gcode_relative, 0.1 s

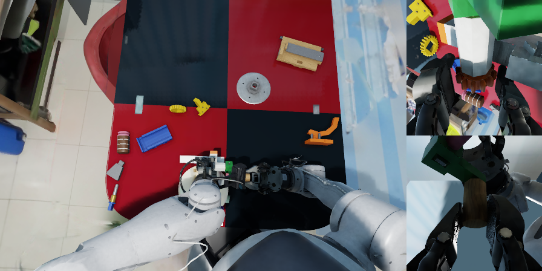R 213 -163 189, 64 72 27, -74 67 -3, 26. L 323 -90 154, 39 -32 -86, -65 57 -50, 41. Camera 253 -33 994, 17 -14 -97, -64 -77 0

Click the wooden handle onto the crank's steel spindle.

T1 G91 G1 X0.5 Y0.3 Z0.4 A0.0 B0.0 C0.0 S0.0
T2 G91 G1 X0.0 Y0.0 Z0.0 A0.0 B0.0 C0.0 S0.6
